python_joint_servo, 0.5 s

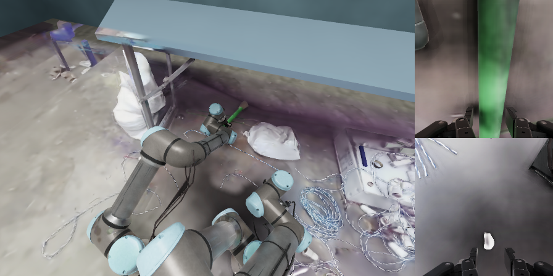R joints 40 -123 151 -119 -90 -82, 239 -321 78, 0 0 -100, -53 85 0, 39. L joints 57 -31 60 -149 -91 1, 844 -162 22, 41 -29 -87, 57 82 0, 47. Camera -49 -37 979, 62 0 -78, 3 -100 2
right.servo_j([0.690, -2.141, 2.639, -2.072, -1.569, -1.438])
right.gripper.move(0.039)
left.servo_j([0.992, -0.540, 1.046, -2.593, -1.592, 0.026])
left.gripper.move(0.047)

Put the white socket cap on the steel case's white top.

right.servo_j([0.679, -1.944, 2.760, -2.389, -1.568, -1.448])
right.gripper.move(0.040)
left.servo_j([0.992, -0.546, 1.052, -2.598, -1.591, 0.030])
left.gripper.move(0.000)
